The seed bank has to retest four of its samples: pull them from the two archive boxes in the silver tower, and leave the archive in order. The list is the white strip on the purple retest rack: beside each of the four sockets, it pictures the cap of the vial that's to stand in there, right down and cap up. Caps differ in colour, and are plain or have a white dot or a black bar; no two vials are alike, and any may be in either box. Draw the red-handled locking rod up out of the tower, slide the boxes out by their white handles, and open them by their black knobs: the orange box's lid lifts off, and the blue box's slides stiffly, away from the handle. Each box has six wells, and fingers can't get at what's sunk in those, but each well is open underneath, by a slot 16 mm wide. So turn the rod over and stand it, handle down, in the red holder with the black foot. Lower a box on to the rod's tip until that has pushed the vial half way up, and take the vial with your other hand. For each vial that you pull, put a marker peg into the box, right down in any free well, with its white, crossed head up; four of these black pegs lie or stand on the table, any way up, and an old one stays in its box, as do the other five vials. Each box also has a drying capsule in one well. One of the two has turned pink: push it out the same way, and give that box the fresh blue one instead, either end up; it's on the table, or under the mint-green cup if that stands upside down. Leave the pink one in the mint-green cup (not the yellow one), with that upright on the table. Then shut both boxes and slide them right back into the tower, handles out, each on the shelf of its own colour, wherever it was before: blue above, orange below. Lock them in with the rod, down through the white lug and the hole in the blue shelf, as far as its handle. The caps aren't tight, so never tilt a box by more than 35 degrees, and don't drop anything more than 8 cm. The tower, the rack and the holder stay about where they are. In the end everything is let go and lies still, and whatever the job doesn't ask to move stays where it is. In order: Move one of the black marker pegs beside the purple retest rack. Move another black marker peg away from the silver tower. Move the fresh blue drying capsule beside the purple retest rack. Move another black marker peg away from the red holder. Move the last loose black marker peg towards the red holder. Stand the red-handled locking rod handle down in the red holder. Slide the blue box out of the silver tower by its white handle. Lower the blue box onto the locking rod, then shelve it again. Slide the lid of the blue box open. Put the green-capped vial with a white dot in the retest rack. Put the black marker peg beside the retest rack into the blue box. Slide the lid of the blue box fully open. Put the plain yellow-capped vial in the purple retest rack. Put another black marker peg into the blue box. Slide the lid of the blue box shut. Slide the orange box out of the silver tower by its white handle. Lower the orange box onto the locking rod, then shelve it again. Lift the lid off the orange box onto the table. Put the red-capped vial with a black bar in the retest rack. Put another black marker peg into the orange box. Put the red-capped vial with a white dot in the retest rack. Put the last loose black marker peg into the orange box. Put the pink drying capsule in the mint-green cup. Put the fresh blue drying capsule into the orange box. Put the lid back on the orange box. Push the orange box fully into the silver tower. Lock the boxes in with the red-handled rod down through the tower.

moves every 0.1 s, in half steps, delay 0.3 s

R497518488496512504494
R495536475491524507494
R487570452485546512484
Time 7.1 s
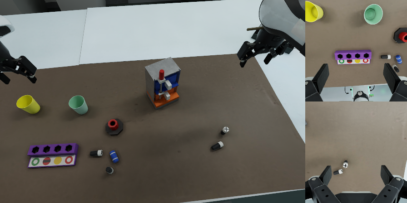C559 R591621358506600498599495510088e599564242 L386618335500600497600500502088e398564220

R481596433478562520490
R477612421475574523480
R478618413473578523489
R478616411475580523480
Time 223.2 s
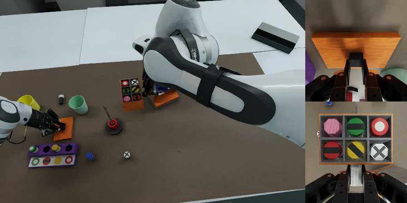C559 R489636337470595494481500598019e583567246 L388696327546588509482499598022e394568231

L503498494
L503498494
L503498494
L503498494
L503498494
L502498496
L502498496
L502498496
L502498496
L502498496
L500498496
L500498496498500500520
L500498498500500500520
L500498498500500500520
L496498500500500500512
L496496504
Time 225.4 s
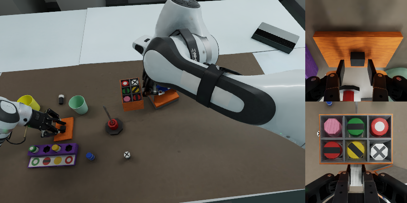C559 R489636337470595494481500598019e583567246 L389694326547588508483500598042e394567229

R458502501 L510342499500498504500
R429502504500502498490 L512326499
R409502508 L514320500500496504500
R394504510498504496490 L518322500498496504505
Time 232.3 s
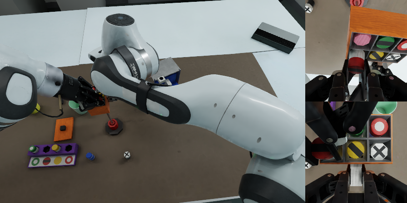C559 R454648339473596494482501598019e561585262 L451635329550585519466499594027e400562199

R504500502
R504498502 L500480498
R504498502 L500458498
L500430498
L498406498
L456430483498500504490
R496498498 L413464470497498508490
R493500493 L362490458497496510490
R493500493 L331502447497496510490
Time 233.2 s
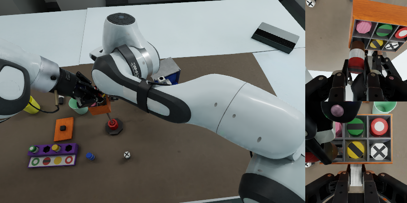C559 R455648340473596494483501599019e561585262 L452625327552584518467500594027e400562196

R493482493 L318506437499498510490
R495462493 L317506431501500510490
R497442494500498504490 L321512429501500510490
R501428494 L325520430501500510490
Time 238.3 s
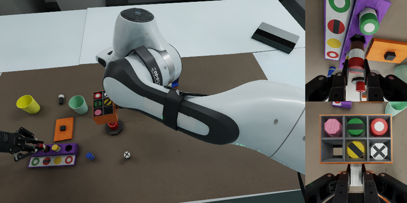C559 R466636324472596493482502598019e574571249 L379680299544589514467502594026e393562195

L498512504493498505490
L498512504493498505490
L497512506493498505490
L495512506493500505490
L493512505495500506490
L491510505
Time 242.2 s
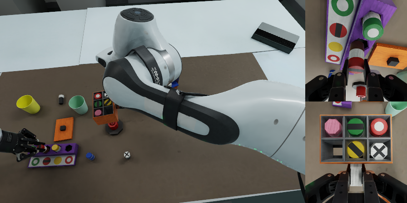C559 R466636324472596493482502598019e574571249 L379683298542590511466505594026e393562198

L497536512
L499542512
L499542512
L500500500500500500490
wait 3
L500496500
L500490500
L500488504
L497484508
L497488510
L497494510
L499498508
L499500506
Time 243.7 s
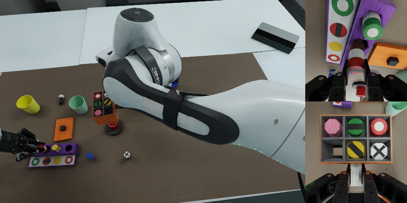C559 R466636324472596493482502598019e574571249 L379682299542590510466505594026e393562198

L499500506
L499500506
L499500506
L499500506
L500500504
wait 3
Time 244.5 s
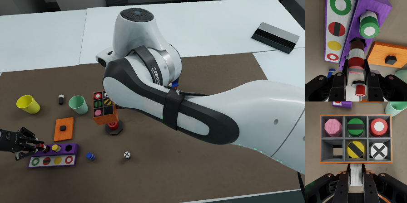C559 R466636324472596493482502598019e574571249 L379682299542590511466504594026e393562198

hold
hold
hold
hold
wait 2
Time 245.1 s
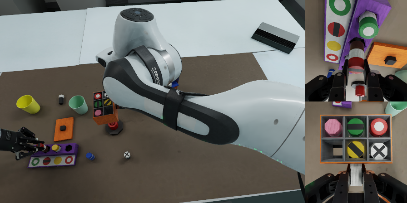C559 R466636324472596493482502598019e574571249 L379682299542590510466505594026e393562198

L502502500
L502506500
L502508500
L502512500
L502512500
L502514500
L502514500
L502514500
L502516502
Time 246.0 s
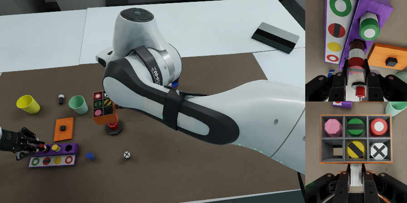C559 R466636324472596493482502598019e574571249 L379683299542590509466506594026e393562199

L502518502
L502524504
L502528504
L502528504
L502532502
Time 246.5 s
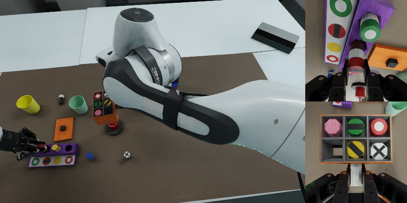C559 R466636324472596493482502598019e574571249 L379684299542590509465506594026e393562200

L502534500
L502526500
L502520500
L502514500
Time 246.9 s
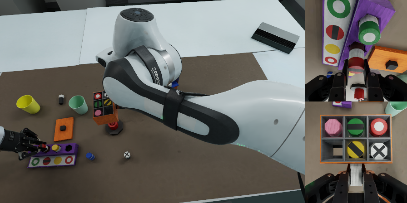C559 R466636324472596493482502598019e574571249 L379686300542590509465507593026e393562202

L502510500
L502508500506502501490
L502508500506502501490
L502508500
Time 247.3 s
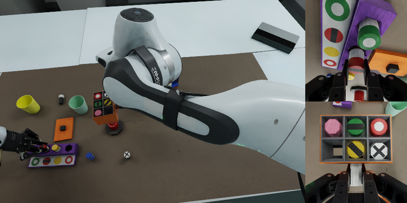C559 R466636324472596493482502598019e574571249 L379688300542590509465507593026e393562204

L502506498
L502502500
hold
hold
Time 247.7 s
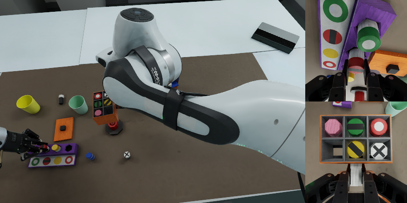C559 R466636324472596493482502598019e574571249 L379689300542590510466505594026e393562204

hold
hold
hold
hold
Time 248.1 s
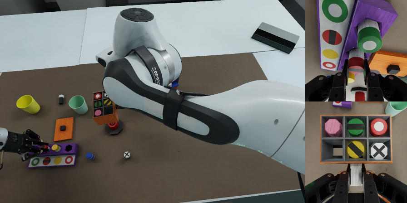C559 R466636324472596493482502598019e574571249 L379689300542590511466505594026e393562204

hold
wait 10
L502496498500500500514
L502496498500500500514
L502496498500500500514
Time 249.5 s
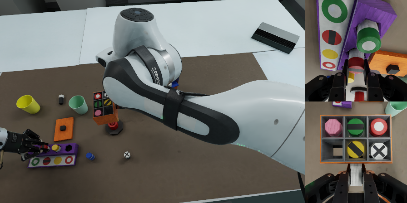C559 R466636324472596493482502598019e574571249 L379689300542590511466505594026e393562204

L502496498500500500508
hold
hold
L502480496
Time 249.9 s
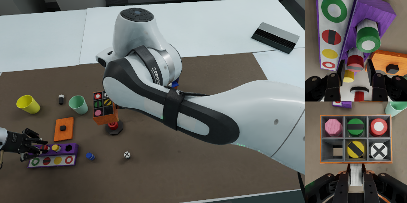C559 R466636324472596493482502598019e574571249 L379689300542590511466504594040e393562203

L502460496
L498444514500514502506
L492436531500530504506
L485450563501552508505
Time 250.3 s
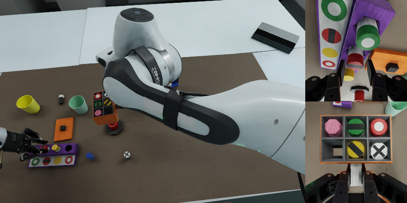C559 R466636324472596493482502598019e574571249 L380687300543590511466504594040e393562202

L481472592503572510500
L474500622503584512500
L470526643498590514500
L464542657496592516500
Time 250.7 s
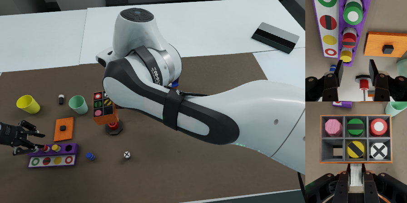C559 R466636324473596493482502598019e574571249 L380675306544589508485499599046e393562205

L465550663496594518500
L465550665498594516500
L467546663498594516500
L466542661498594514500
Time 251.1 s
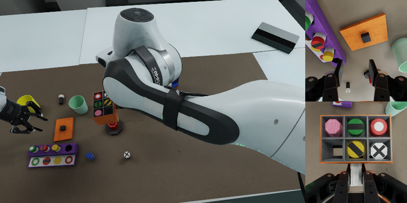C559 R466636324473596493482502598019e574571249 L378672325539592494529494595046e392567224

L466542661498592514500
L464550659501592512500
L464560657501592512500
L464584641501586510500
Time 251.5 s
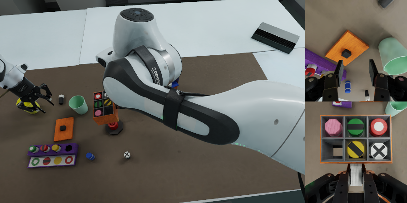C559 R466636324473596493482502598019e574571249 L377673346527594481570494571046e392579248

L465604627501582510500
L470616589499556508500
L476616556497532506500
L479592528496516502500
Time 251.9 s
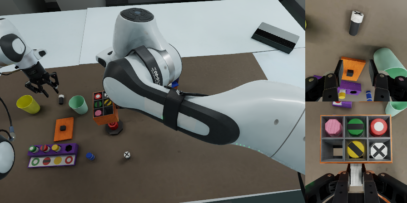C559 R466636324473596493482502598019e574571249 L374677366512596475594497534046e392596265

L479562512496508502500
L481540508
L483530504
L486532500
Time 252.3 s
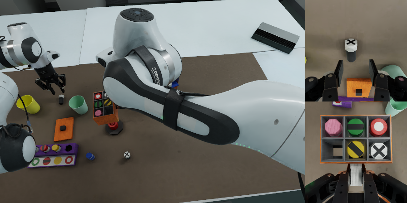C559 R466636324473596493482502598019e574571249 L373688372507596474598499521046e391609273

L486538498
L490538501
L492530501
L496516504
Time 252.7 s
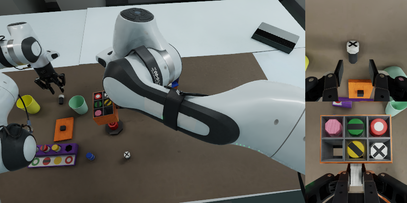C559 R466636324473596493482502598019e574571249 L372688372506596474598500520046e390611274

L500502504
L502492502
L502490500
L502494496
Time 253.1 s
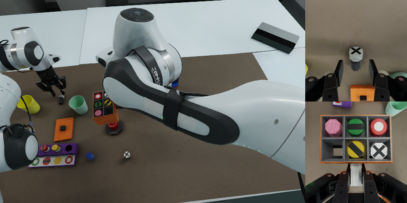C559 R466636324473596493482502598019e574571249 L371693373506596472598500520046e389614275

L503498494
L503500494
L503500494
L501500494
